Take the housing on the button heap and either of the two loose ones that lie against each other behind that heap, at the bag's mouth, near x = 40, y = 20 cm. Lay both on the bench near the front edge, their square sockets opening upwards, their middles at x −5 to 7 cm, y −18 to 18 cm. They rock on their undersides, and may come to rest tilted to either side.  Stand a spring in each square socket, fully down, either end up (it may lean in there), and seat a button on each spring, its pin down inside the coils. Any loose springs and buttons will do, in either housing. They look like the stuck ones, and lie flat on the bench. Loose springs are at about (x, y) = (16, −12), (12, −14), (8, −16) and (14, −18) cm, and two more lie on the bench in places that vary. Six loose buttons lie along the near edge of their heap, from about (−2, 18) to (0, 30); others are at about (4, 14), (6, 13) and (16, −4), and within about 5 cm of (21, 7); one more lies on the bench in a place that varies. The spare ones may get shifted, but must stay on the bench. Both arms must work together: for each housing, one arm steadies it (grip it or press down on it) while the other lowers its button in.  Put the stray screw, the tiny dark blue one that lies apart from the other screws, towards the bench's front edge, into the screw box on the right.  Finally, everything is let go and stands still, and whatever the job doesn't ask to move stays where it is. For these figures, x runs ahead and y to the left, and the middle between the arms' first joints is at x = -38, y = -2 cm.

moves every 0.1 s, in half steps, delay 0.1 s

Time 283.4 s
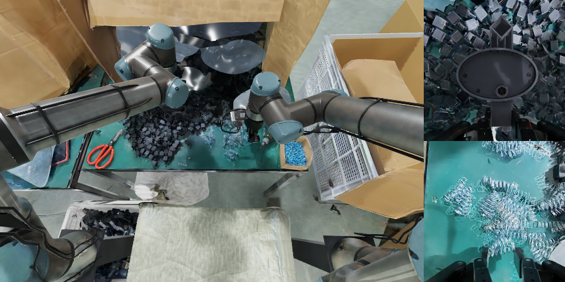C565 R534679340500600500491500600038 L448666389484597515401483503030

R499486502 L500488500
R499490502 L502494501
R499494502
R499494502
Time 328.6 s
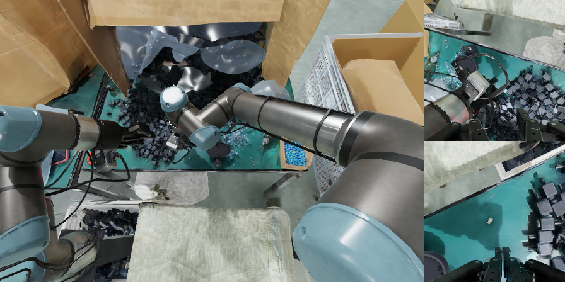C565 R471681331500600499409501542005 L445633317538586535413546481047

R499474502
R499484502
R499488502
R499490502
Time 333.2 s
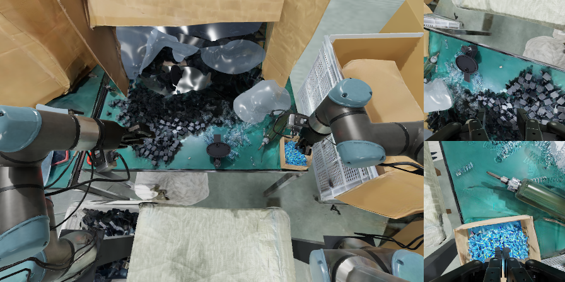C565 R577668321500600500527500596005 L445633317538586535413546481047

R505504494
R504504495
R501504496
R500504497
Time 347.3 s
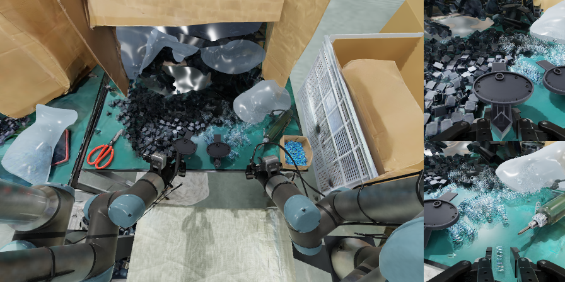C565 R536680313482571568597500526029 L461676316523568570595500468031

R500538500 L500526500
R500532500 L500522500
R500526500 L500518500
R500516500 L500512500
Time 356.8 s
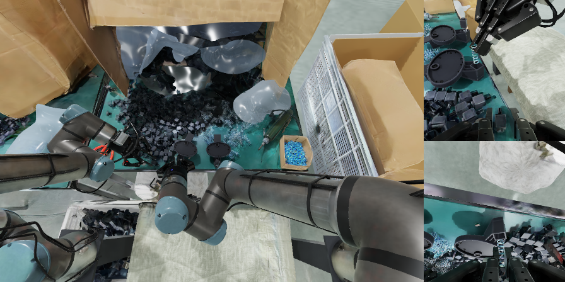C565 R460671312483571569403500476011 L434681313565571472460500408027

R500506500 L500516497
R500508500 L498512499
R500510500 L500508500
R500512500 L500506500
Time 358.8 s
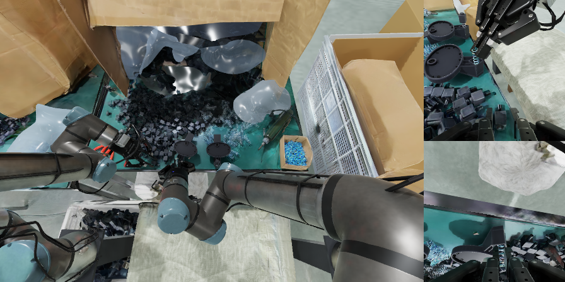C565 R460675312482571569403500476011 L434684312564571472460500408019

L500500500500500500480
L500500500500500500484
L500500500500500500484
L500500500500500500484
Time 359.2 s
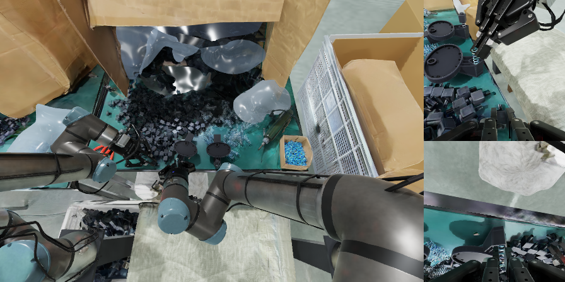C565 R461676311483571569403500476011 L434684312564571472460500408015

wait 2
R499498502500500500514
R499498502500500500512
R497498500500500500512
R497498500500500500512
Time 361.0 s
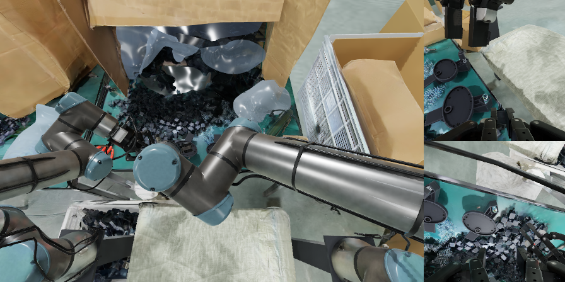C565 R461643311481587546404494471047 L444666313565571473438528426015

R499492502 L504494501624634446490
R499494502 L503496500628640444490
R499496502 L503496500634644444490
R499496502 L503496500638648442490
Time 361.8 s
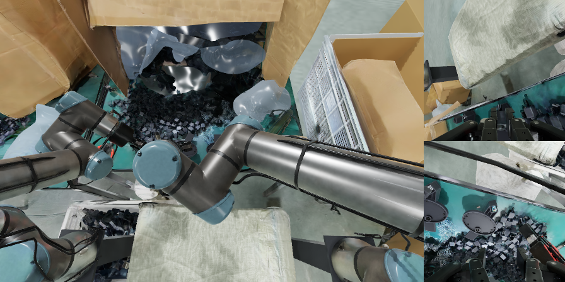C565 R461642311480587545405493471047 L444665313565571473447569550015

L502498501657672434490
L502498501632642445490
L502498501605614456490
L502498501579586466490
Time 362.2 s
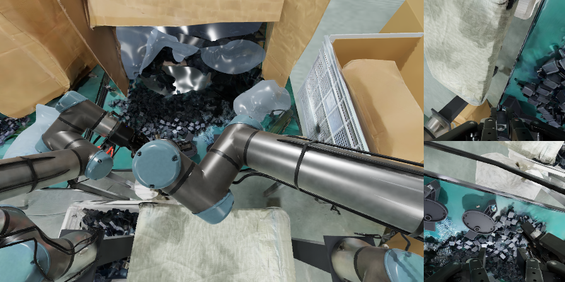C565 R460642311480587545405493471047 L444665313565571472494541591015

L502498501552556478490
L502498501529532487490
L502498501515516494490
L500498500507508498490
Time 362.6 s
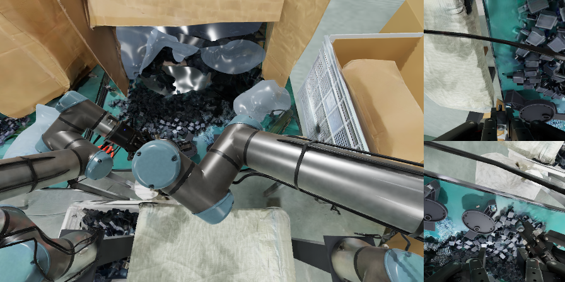C565 R460642311480587545405493470047 L444665313565571472519520596015

L501498498
L500498500
L503496500
hold
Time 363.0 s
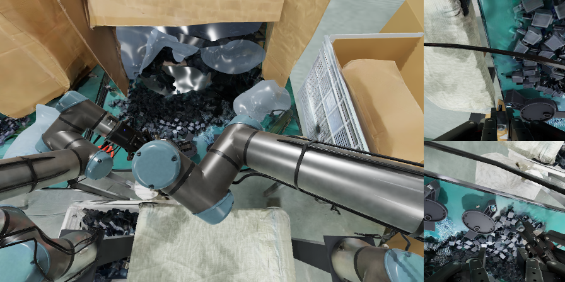C565 R460642311480587545405493470047 L444665313565571472521519596015

L502496501
hold
R500506503496502499500
R499522514488504498500
R499546530475508495500
R498572550461512491500
R501596565446520490500
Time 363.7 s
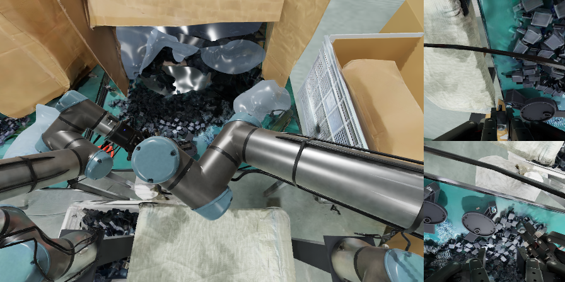C565 R460645313482590540404493473047 L444665313565571472521519596015

R507612578432526489500
R514620584421534490500
R525620587411540492500
R533612586407548494500
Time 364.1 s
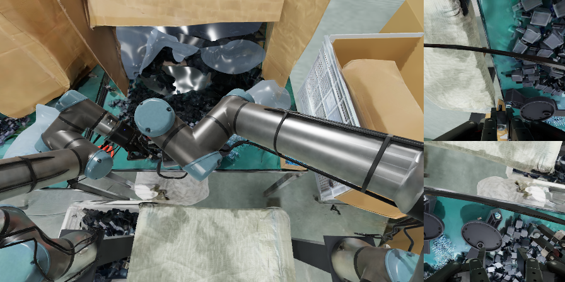C565 R461659322489598515401492486047 L444665313565571472521518596015

R539600586404552497500
R542582581406556498500
R541564577413556499500
R537546569422552501500
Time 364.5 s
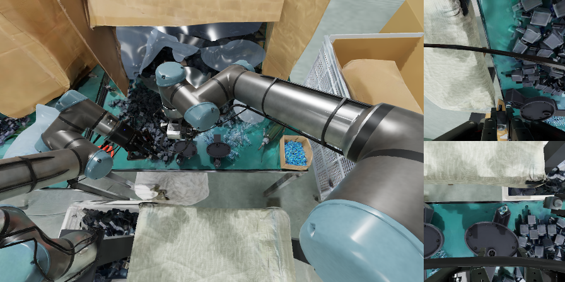C565 R465670332490597478401492511047 L444665313565571472521518596015

R532532559435544501500
R523520545452534502500
R516512531469522500500
R509506518482514500500
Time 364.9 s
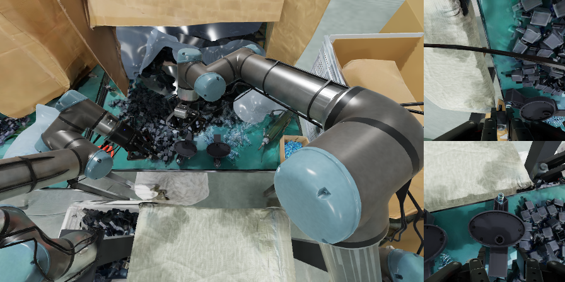C565 R469674338484588456404497529047 L444665313565571472521518596015

R504504511490508500500
R502502507
R502502504
hold
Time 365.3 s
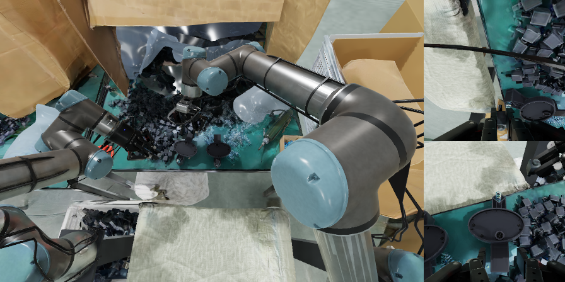C565 R469674339483587453405499532047 L444665313565571472521518596015

hold
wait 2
L530508504509510495490
L586522505529530487490
L616530507539542483490
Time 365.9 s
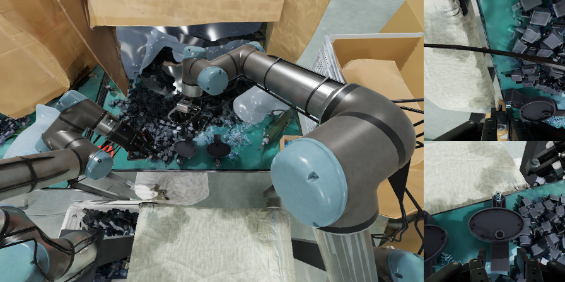C565 R470674339483587453405499532047 L446665313565571472523517596015

L604526505535538485490
L576518502524528489490
L544510500515516494490
L523504500508508496490
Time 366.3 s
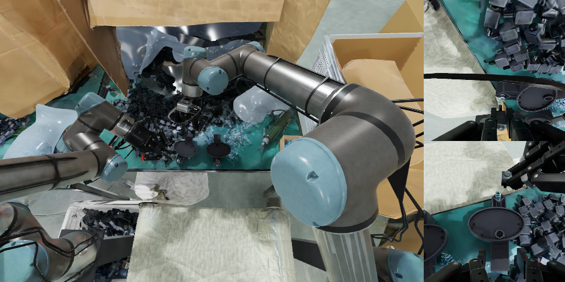C565 R470674340483587453405499532047 L457668313565571472537502593015

L512502502
L506500502
hold
hold
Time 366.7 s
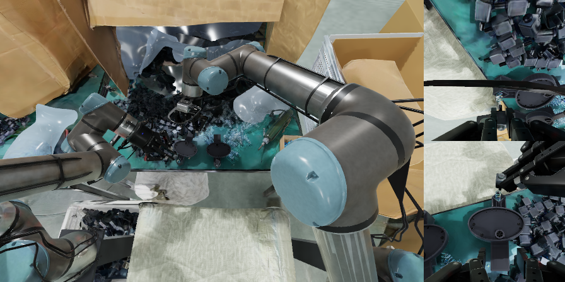C565 R470674340483587453405499532047 L459669313565571473539500592015

hold
R500506500
R500510500
R500514500
R500518500
R500518500
R502518501
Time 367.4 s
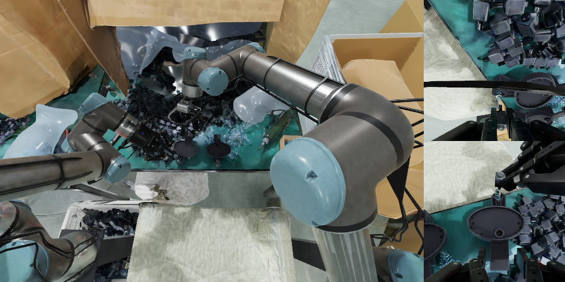C565 R469676340483587453405498532047 L459669314565571473539500592015

R502516501
R503516500
R503514500
R503514500
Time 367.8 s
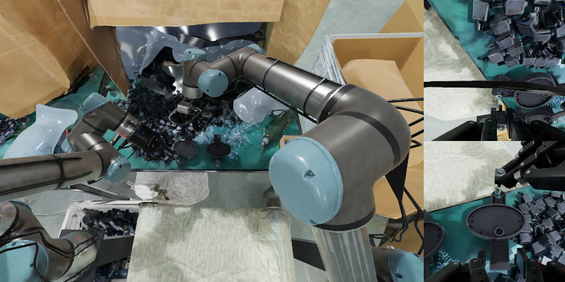C565 R469677340483587453405499532047 L459669314565571473539500592015

R501512498
R501512498
R501512498
R501512498
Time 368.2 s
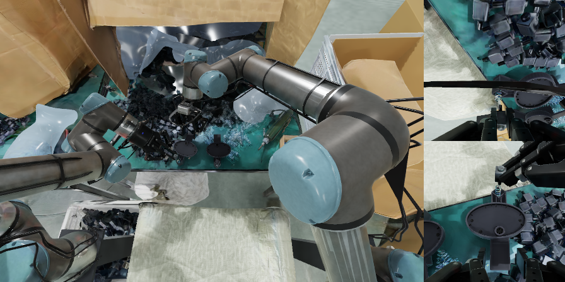C565 R470678340483587453405498532047 L459669314565571473539500592015

R501512498
R501512498
R500510500
R500510500
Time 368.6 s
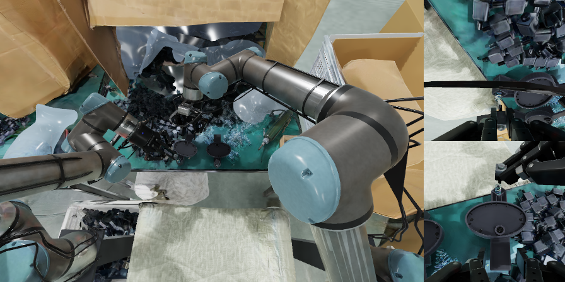C565 R470679340483587453405498532047 L459669314565571473539500592015

R500510500
R500508500
R501506498500500500460
R501504498500500500460
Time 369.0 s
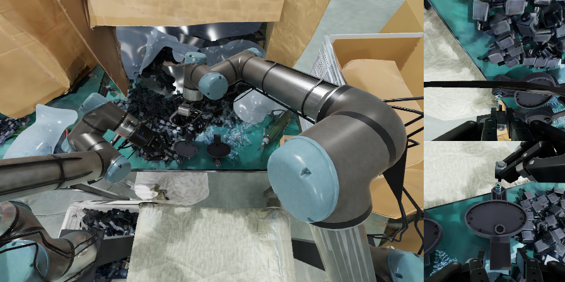C565 R469680340483587453405499532047 L459669314565571473539500592015

R501504498500500500460
hold
R501502498500500500469
R500502500500500500471
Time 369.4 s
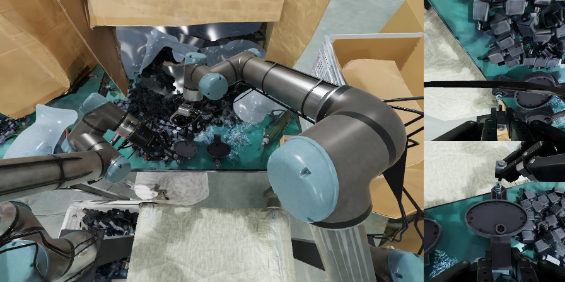C565 R470680340483587453405498532030 L459669314565571473539500592015

R500502500500500500471
R500502500500500500471
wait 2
L501502496
L502504494
L503506493
L504506495
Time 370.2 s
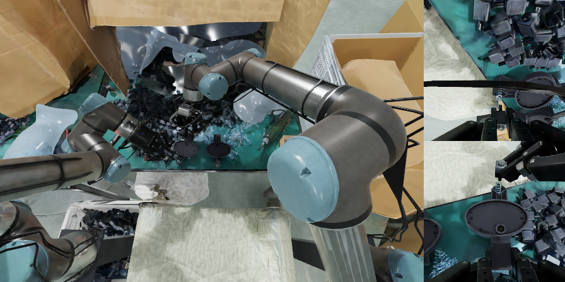C565 R470680340483587453405498532030 L459669313565571473539500592015

L503508497
L501510498
L501510498
L500510500
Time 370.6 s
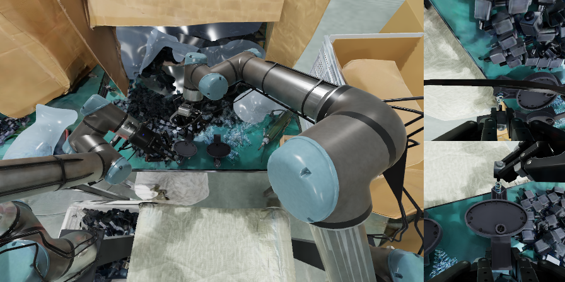C565 R470680340483587453405498532030 L459670313565571473539500592015

L500510500
L500510500
L500510500
L500510500
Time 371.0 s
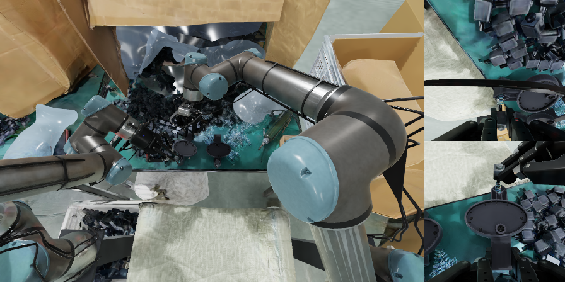C565 R470680340483587453405498532030 L459671313565571473539500592015

L500510500
L500508500
L500508500
L500508500
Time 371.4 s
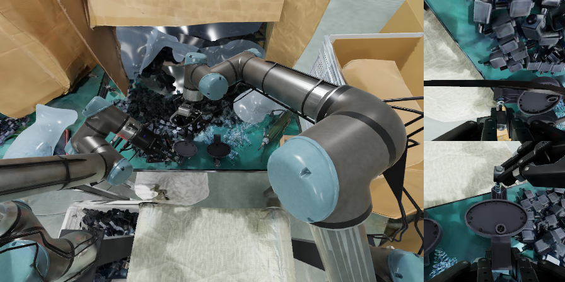C565 R470680340483587453405498532030 L459672313565571473539500592015

L500508500
L500510500
L500508500
L500506500
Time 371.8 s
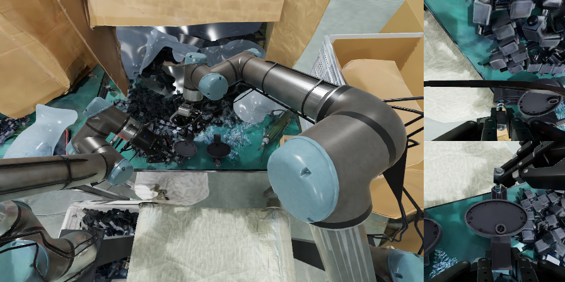C565 R470680340482587453405498532030 L459673313565571473539500592015

L500504500
hold
hold
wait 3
L500500500500500500514
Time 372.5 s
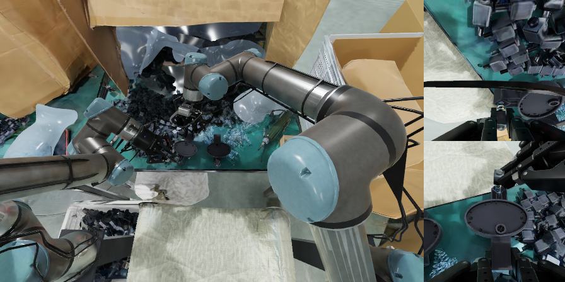C565 R470680340482587453405498532030 L459673313565571473539500592015

L500498500500500500512
L500498500500500500512
L500498500500500500512
L500498500500500500511
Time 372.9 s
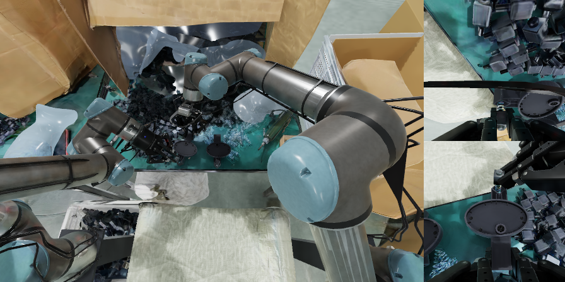C565 R470680340482587453405498532030 L459673313565571473539500592028

hold
R501500498500500500517
R501500498500500500517
R501500498500500500517
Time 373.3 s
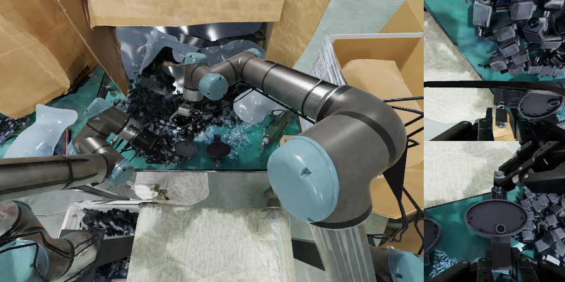C565 R470681340482587453405498532030 L459673313565571473539500592027

R501500498500500500517
R503458500500500500513 L500458500
R507416501 L497418500
R528384500500500500513 L474386500500500500521
